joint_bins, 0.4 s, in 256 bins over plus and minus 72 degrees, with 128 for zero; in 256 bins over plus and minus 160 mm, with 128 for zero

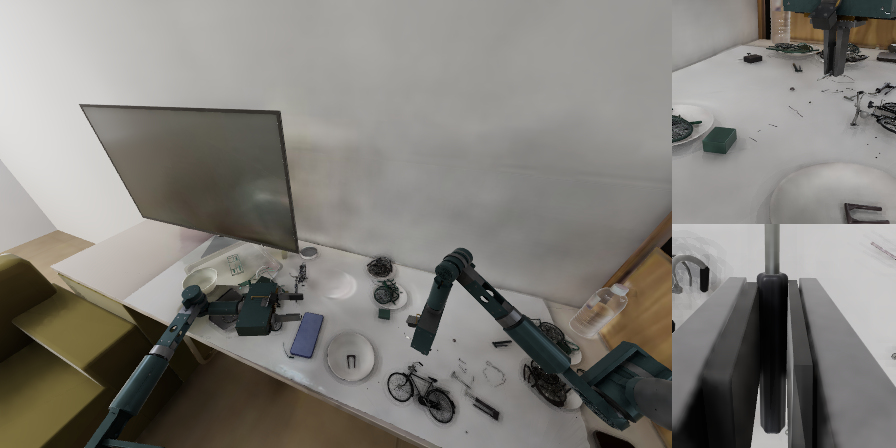R joints -57 69 55 -101 38 114 -15, 461 -247 92, 0 0 -100, 82 -57 -1, 6. L joints -104 -91 97 -80 -90 83 86, 532 114 174, 0 -100 0, -100 0 0, 63. Torso joints 84. Base. Camera 96 2 746, 84 -1 -54, -2 -100 -1

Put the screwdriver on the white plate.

141 152 112 151 121 123 110 0 128 128 128 128 128 128 128 198 128 128 128 128
